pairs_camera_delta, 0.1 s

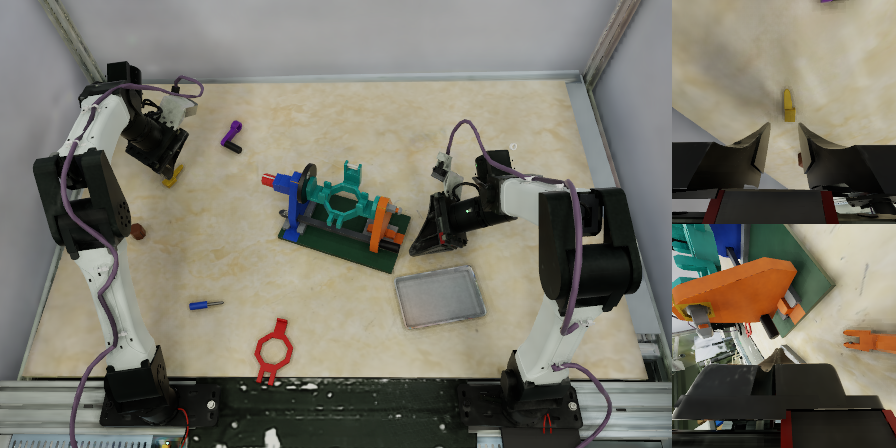R 149 45 998, -80 24 56, 60 19 78, 0. L -368 -120 1120, 18 23 96, 82 51 -27, 44. Camera 953, -4 -49 -87

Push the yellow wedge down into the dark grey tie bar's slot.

R: grip=+1 | L: position x=+7 y=+17 z=+23 rotation rx=-2.9 ry=+0.5 rz=-0.2 grip=-1
